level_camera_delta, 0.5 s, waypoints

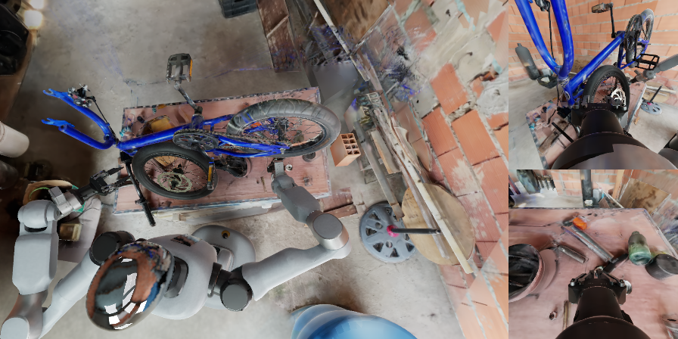R 97 1256 413, -6 77 64, 100 0 10, 10. L -537 934 262, 65 42 63, 70 0 -72, 49. Camera 1269, -1 96 28, 100 1 0

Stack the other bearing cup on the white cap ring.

R481494470500500500490 L500500500500500500501
